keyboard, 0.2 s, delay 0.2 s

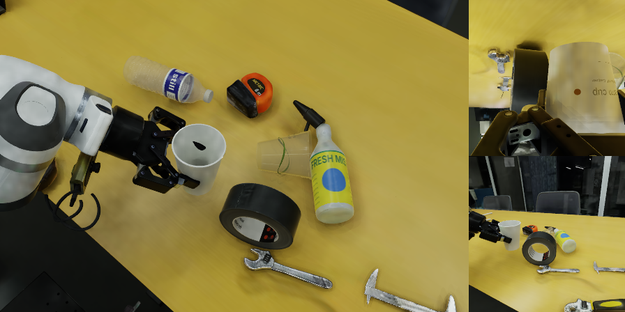R -61 701 453, 83 55 -9, 9 1 100, 71. Camera 796, 0 83 56, 100 0 0

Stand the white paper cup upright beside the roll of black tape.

> f10 x41
